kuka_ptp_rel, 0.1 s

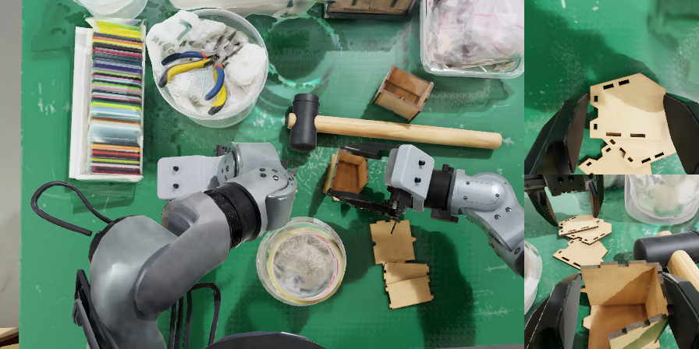R joints -78 -83 98 -3 79 -30 44, 279 -93 48, 26 92 -30, 96 -29 -5, 52. L joints -143 17 -130 4 95 -56 41, 265 66 14, 3 27 -96, 100 -1 3, 54. Camera 162 12 742, 16 0 -99, -2 -100 0

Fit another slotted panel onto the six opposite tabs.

R: PTP_REL {A1 0.00, A2 -0.01, A3 -0.02, A4 -0.13, A5 -0.05, A6 0.04, A7 -0.11}
R: GRIP(37.3)
L: GRIP(39.3)
